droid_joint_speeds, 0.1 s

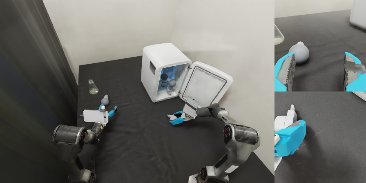R joints -32 100 -58 53 53 32, 385 -222 28, 35 54 -77, 84 -54 0, 62. L joints 66 100 -20 2 -62 135, 451 250 86, 96 -14 -22, -15 -99 -1, 85. Camera -130 76 869, 68 -3 -73, -2 -100 3

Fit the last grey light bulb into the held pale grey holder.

[0.62, -0.22, -0.41, -1.03, 0.08, 0.10, 0.53, 0.00, 0.00, 0.00, 0.00, 0.00, 0.00, 0.35]
